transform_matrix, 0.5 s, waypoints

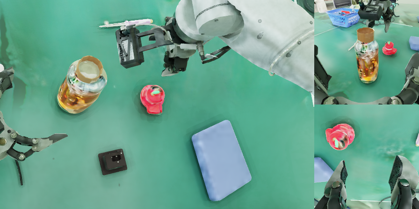R 461 -108 108, 0 0 -100, 100 8 0, 71. L 348 139 172, 58 -81 11, -81 -58 0, 121. Camera 154 201 852, 25 -35 -90, -10 -94 33
right matrix: -0.080 0.997 -0.002 0.461 0.997 0.080 -0.004 -0.108 -0.004 -0.002 -1.000 0.108; gripper: 0.071
left matrix: -0.068 -0.813 0.578 0.348 0.093 -0.582 -0.808 0.139 0.993 -0.001 0.115 0.172; gripper: 0.121

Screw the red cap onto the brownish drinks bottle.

right matrix: -0.083 0.997 -0.001 0.407 0.997 0.083 -0.005 -0.116 -0.005 -0.001 -1.000 0.076; gripper: 0.070
